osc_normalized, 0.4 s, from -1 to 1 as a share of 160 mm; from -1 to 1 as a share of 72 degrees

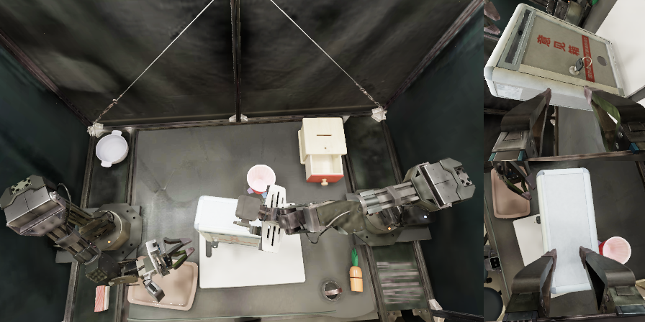R -35 -11 324, 17 54 -82, 97 -23 5, 30. L -77 169 176, 29 -95 -12, -42 -1 -91, 43. Camera -166 22 1066, 37 -3 -93, -6 -100 0

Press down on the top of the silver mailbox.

[0.080, 0.152, -0.050, -0.015, 0.007, 0.086, 0.29, -0.047, -0.136, -0.138, -0.003, -0.240, -0.092, 0.10]
